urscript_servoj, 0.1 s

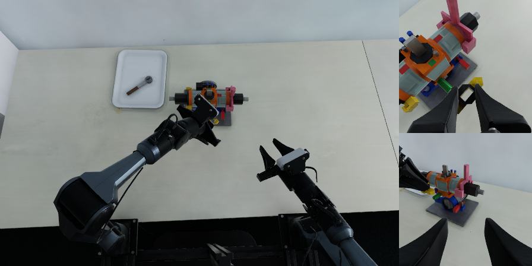R joints 17 46 -6 -32 -26 30, 231 -182 206, 87 42 -25, 43 -90 -1, 42. L joints -44 95 -63 -3 20 9, 332 -8 175, 49 -50 -71, -74 -68 -4, 23. Camera -5 42 993, 34 -2 -94, -3 -100 1
servoj([0.3041, 0.8064, -0.1006, -0.5531, -0.4453, 0.5288]) # right
rq_move(149) # right
servoj([-0.7665, 1.6546, -1.1064, -0.0526, 0.3427, 0.1577]) # left
rq_move(195) # left

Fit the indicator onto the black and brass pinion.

rq_move(147) # right
servoj([-0.6637, 1.7554, -1.4423, -0.1753, 0.5877, 0.3003]) # left
rq_move(255) # left
